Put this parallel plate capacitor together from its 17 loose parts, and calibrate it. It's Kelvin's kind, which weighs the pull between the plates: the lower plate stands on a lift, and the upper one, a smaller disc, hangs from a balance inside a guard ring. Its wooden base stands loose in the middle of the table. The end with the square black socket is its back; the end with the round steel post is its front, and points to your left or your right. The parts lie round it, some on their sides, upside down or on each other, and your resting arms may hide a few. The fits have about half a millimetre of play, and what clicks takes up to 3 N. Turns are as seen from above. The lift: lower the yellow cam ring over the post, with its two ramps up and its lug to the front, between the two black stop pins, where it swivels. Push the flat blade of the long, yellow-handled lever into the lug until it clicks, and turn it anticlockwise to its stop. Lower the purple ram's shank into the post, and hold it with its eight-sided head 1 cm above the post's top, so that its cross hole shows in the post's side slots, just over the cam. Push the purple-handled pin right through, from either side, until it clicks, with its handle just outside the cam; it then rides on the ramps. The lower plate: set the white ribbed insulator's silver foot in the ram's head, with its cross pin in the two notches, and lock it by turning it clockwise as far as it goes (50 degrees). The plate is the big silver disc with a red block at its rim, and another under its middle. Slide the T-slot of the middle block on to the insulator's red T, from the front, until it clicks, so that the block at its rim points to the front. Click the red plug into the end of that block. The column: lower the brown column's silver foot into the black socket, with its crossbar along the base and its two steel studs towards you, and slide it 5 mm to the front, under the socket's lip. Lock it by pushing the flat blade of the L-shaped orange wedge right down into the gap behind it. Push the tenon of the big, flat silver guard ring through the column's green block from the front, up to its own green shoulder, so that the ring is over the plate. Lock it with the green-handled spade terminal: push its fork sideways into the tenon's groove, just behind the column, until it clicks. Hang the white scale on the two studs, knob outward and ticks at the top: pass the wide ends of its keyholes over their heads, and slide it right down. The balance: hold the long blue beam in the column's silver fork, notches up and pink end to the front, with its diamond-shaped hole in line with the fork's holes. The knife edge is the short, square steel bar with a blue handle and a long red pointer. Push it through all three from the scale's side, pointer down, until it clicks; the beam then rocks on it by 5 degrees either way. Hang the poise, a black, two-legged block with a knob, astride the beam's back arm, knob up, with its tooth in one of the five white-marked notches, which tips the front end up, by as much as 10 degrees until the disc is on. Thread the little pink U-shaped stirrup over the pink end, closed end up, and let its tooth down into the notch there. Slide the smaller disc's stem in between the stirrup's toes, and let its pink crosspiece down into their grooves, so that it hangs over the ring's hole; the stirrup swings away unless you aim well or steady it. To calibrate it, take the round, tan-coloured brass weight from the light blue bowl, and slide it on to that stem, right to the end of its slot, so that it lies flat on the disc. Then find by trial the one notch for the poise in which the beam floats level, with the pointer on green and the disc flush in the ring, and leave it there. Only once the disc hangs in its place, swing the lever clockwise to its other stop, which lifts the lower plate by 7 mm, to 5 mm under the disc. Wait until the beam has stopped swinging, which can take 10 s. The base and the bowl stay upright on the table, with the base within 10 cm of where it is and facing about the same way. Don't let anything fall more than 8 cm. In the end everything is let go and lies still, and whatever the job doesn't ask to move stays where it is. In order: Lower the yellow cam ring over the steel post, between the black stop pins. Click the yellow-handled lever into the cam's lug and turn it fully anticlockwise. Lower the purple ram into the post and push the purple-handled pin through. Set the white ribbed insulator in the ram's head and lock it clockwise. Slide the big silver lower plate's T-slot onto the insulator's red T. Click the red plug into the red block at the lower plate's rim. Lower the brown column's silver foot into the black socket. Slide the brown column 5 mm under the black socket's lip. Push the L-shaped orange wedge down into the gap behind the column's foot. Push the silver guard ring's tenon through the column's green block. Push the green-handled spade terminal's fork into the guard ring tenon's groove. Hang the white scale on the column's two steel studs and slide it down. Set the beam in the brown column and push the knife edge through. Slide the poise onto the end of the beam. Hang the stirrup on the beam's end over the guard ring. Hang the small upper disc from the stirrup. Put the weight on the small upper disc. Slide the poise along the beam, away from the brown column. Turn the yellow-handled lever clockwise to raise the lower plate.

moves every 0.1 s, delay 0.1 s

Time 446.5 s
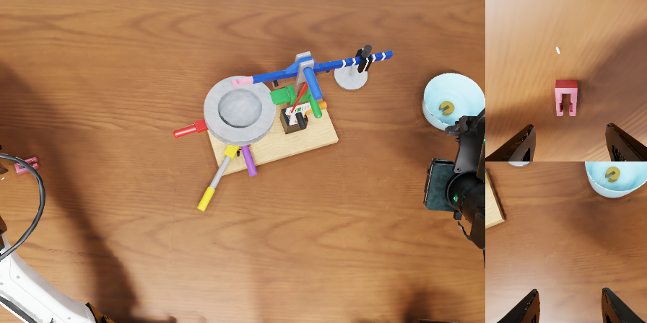C570 R574673312505582557599500490038 L386707331523597511464498593045

L513528498497500499500
L514528498497500499500
L515524498497501499500
L514521499497501499500
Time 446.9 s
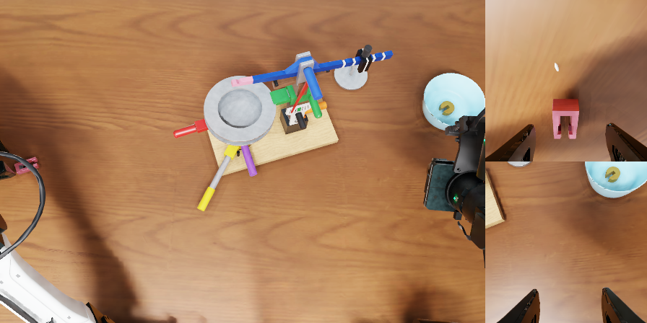C570 R574673312505582557599500490038 L387714331522597511463498593045

L512517498497502499500
L511516498497502499500
L510512498498502499500
L509510498
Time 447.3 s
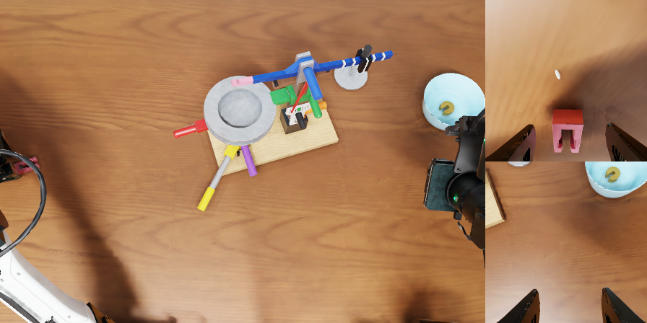C570 R574673312505582557599500490038 L388717331523597511462499593045

L509508498
L509508498
L509508498
L509508498
L508506498
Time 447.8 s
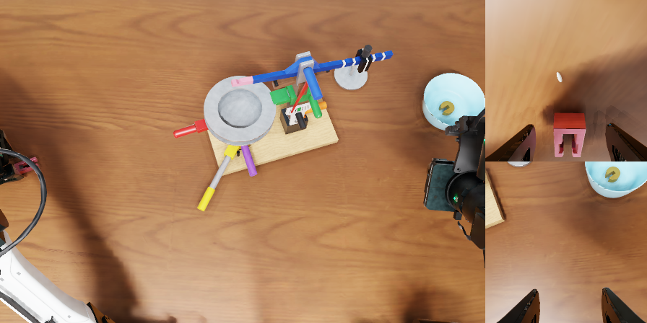C570 R574673312505582557599500490038 L389718331523597510463500593045

L504504499
L501502499
hold
hold
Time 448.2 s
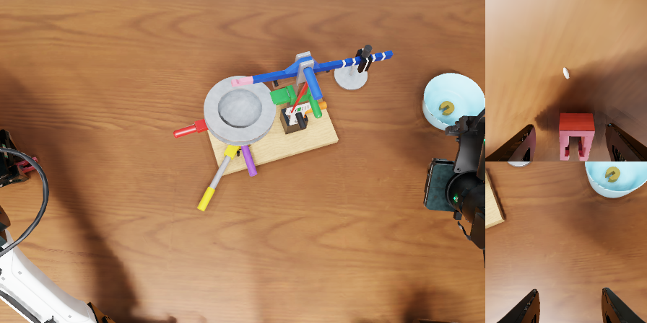C570 R574673312505582557599500490038 L390718331524597509464500593045

L500500499499500501460
L500500499499500501460
L500500500499500501478
L499500500500500500481
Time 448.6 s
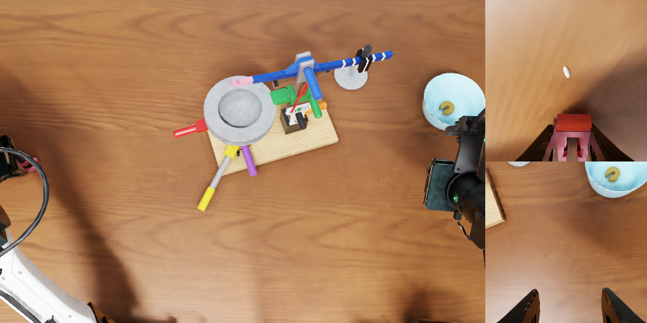C570 R574673312505582557599500490038 L391719331524597509464500593020

L499500500500500500481
L499500500500500500481
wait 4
L500498500
L500495500
L500490500
L499485501501501500490
L503475505505507501490
L504464512510512502490
L515451521520525505490
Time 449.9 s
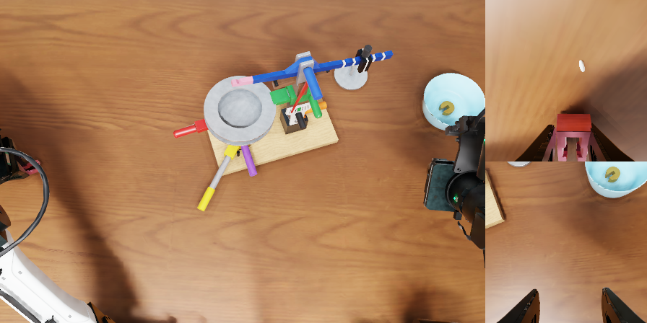C570 R574673312505582557599500490038 L393717329526596506469502595020

L523437530529535507490
L539429534538547508490
L550432533541554508490
L559439529542557509490
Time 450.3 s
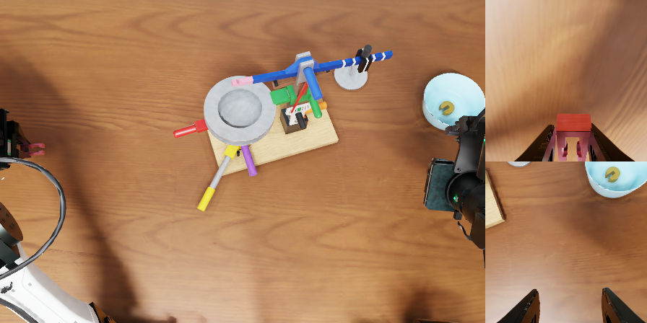C570 R574673312505582557599500490038 L404700339526593526513470594020

L562442528543558510490
L565443524544558511490
L566442522545557511490
L569443517546556511490
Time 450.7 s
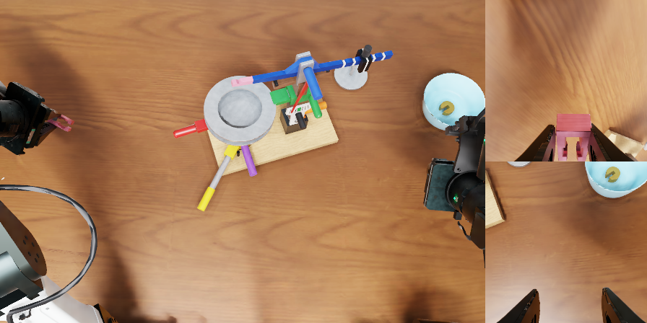C570 R574673312505582557599500490038 L422687347537581545561442554020

L571443514548556511490
L574444508549555511490
L575444504550554510490
L577446496551553509490
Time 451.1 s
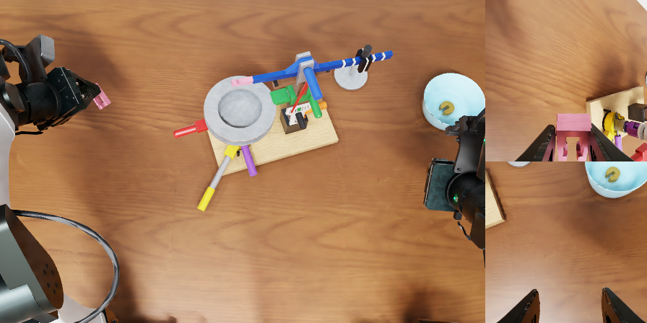C570 R574673312505582557599500490038 L441676351553566553580440495020

L578446491552552507490
L577450483551550505490
L574452479550548503490
L567457474546543500490
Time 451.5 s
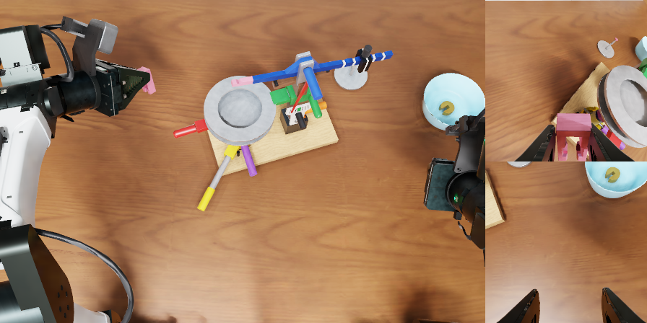C570 R574673312505582557599500490038 L467666351577544545561466428020

L562461472542539498490
L552467472535532497490
L544471474529527496490
L533476479521519496490
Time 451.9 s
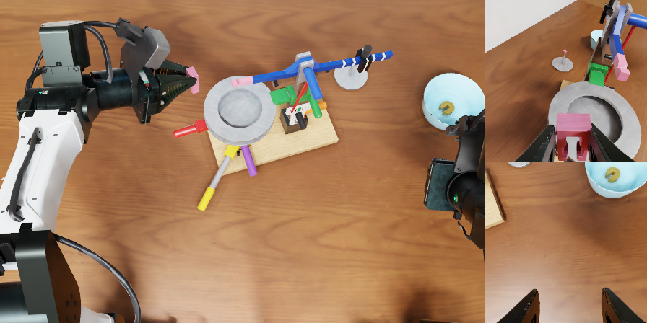C570 R574673312505582557599500490038 L481661347589533532538489408020

L526480483515514496490
L519484487509509497490
L515486489506506497490
L511487491505505497490
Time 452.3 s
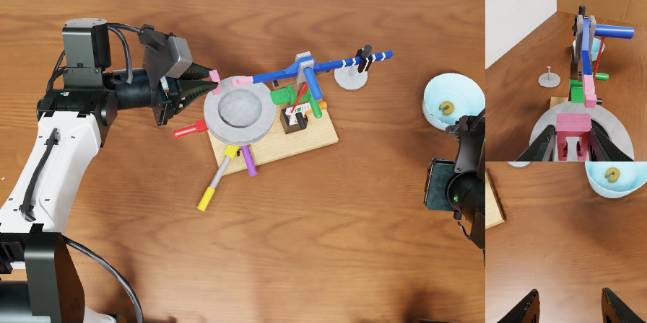C570 R574673312505582557599500490038 L488660345592529527529498404020

L508488491504504497490
L505488491503503498490
L504489491502503498490
L503489491502503498490
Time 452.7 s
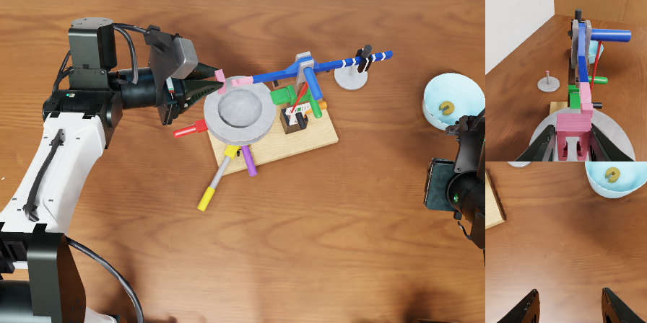C570 R574673312505582557599500490038 L489660345592528527528499404020

L503489492502503498490
L503488492502503498490
L503489492502503498490
L502489493503502498490
L501491495503502498490
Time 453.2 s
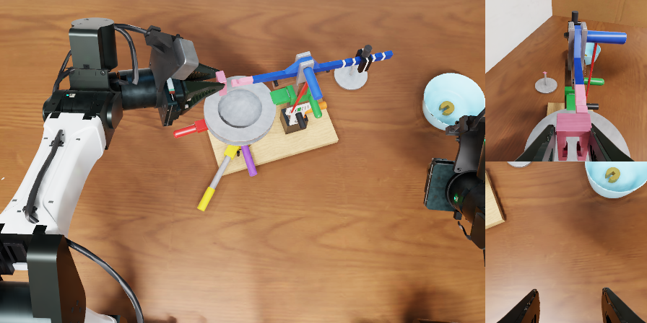C570 R574673312505582557599500490038 L490657343593527525526500404020

L501495497
hold
hold
hold
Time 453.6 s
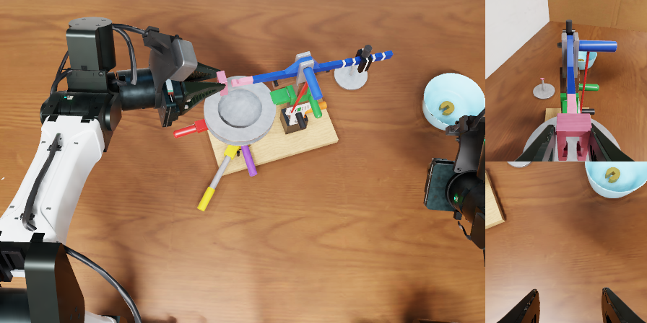C570 R574673312505582557599500490038 L490656343594525524525501403020

hold
hold
L501502500
L502503500500499501490
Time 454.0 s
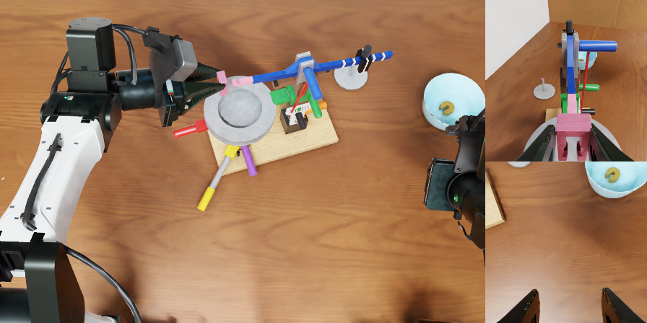C570 R574673312505582557599500490038 L490657343594525525525501403020

L503503500
L503502501
L501501502
L500501502
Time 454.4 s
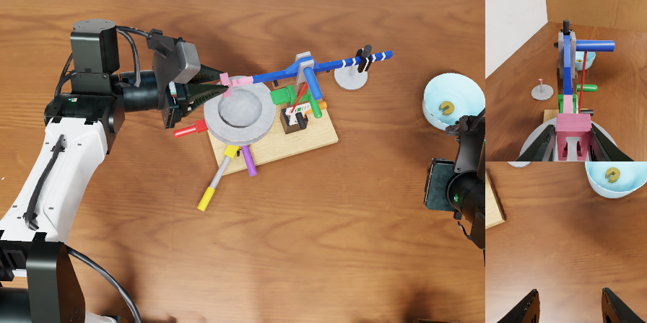C570 R574673312505582557599500490038 L491657342594525524524501403020

L499501503
L499501503
L499500502
hold
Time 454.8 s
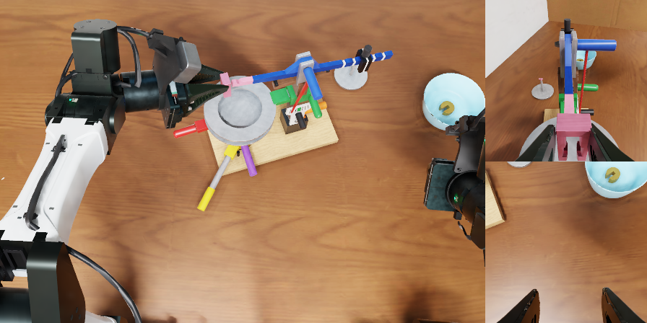C570 R574673312505582557599500490038 L491658343593526525525500403020

hold
hold
hold
hold
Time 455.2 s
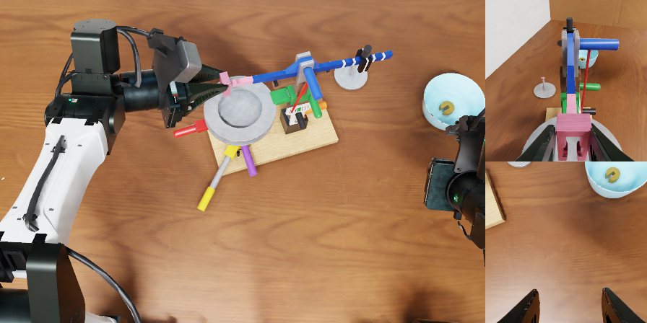C570 R574673312505582557599500490038 L491657343593526525526501403020

L501500500
L502500501
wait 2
L501501501
hold
